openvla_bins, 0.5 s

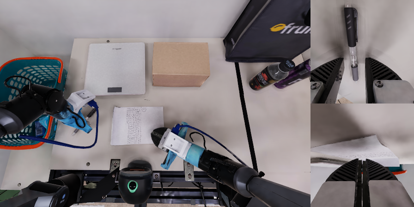R 2 115 537, -72 -23 65, -48 85 -22, 0. L -294 77 566, -9 37 92, 80 58 -15, 34. Camera 583, -1 -28 -96

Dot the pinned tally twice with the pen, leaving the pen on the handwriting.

128 128 128 128 128 128 0 127 132 135 121 127 129 93
